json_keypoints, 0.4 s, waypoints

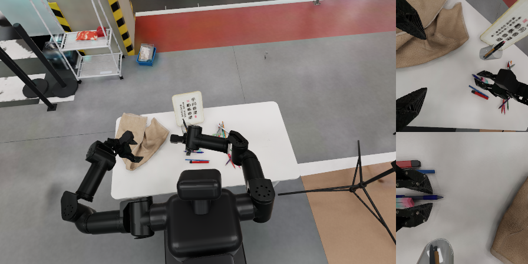R 484 42 15, 12 15 -98, 97 -20 9, 22. L 445 312 169, 22 -53 -82, -93 -38 0, 95. Camera -156 10 1437, 48 -3 -88, -11 -99 -2
{"right": {"points": [469.4, 23.7, 133.0, 463.8, 46.0, 13.3, 504.9, 37.5, 17.2]}, "left": {"points": [418.9, 375.9, 266.7, 392.3, 290.5, 168.4, 498.4, 333.9, 168.8]}}

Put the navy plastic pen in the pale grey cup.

{"right": {"points": [468.4, 23.9, 131.1, 473.6, 44.1, 12.5, 493.1, 40.0, 14.4]}, "left": {"points": [418.9, 375.8, 266.8, 392.4, 290.4, 168.4, 498.5, 333.8, 168.9]}}
